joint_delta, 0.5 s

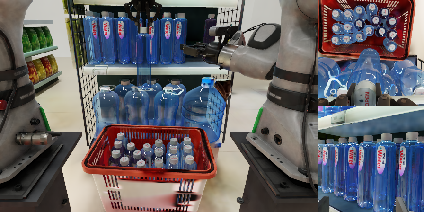R joints 79 -76 -116 -166 118 142 132, 411 -142 648, 79 61 11, 61 -79 2, 89. L joints -23 -11 -15 -134 -3 123 144, 378 35 705, 0 0 -100, 0 100 0, 30. Camera -424 -1 735, 92 -3 -39, -3 -100 1

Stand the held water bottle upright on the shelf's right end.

R680451461561348578622499 L501500499496501504498470
